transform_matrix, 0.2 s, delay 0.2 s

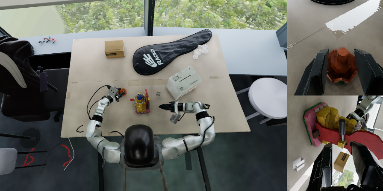R 241 -133 136, 18 85 -49, 0 50 87, 25. L 400 117 40, 66 -62 -41, -69 -73 0, 34. Camera 3 -15 1039, 33 -2 -94, -6 -100 0
right matrix: -0.984 -0.003 0.178 0.241 0.152 0.498 0.854 -0.133 -0.091 0.867 -0.490 0.136; gripper: 0.025
left matrix: 0.301 -0.686 0.662 0.400 -0.283 -0.727 -0.625 0.117 0.910 0.000 -0.414 0.040; gripper: 0.034

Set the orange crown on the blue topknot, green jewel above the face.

right matrix: -0.984 -0.004 0.175 0.241 0.150 0.499 0.854 -0.132 -0.091 0.867 -0.490 0.136; gripper: 0.026
left matrix: 0.293 -0.690 0.662 0.401 -0.302 -0.723 -0.621 0.117 0.907 -0.019 -0.420 0.038; gripper: 0.000
